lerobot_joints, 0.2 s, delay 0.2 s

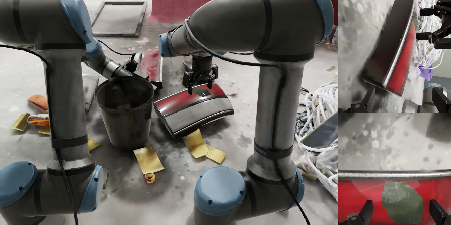R joints -74 -104 -107 -60 91 -13, 550 -232 98, 0 0 -100, 48 -87 0, 87. L joints -84 -121 -98 -103 37 57, 495 -45 102, -37 -86 -36, -14 -33 93, 88. Camera -424 -151 796, 77 3 -64, 4 -100 0
{"right_j1.pos": -74.4, "right_j2.pos": -104.4, "right_j3.pos": -107.2, "right_j4.pos": -59.8, "right_j5.pos": 90.6, "right_j6.pos": -13.4, "right_grip.pos": 99, "left_j1.pos": -84.0, "left_j2.pos": -121.2, "left_j3.pos": -97.7, "left_j4.pos": -103.2, "left_j5.pos": 37.4, "left_j6.pos": 57.2, "left_grip.pos": 100}

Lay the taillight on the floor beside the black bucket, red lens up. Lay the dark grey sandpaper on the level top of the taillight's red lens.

{"right_j1.pos": -74.3, "right_j2.pos": -103.5, "right_j3.pos": -106.3, "right_j4.pos": -61.7, "right_j5.pos": 90.6, "right_j6.pos": -13.4, "right_grip.pos": 100, "left_j1.pos": -84.0, "left_j2.pos": -121.2, "left_j3.pos": -97.7, "left_j4.pos": -103.2, "left_j5.pos": 37.3, "left_j6.pos": 57.2, "left_grip.pos": 100}
